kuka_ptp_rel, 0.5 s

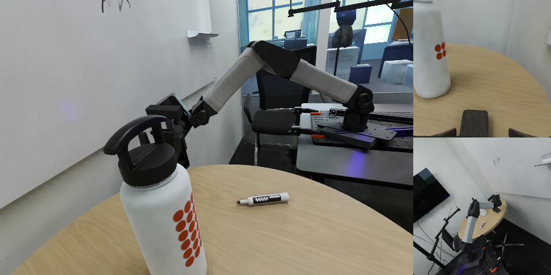R joints -33 151 112 13 -63 -27, 590 -215 63, 83 52 -20, 54 -84 6, 73. Camera 710 212 354, -50 -75 -42, -79 60 -12

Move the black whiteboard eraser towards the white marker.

PTP_REL {A1 -0.19, A2 2.47, A3 -3.40, A4 2.24, A5 0.41, A6 -0.26}
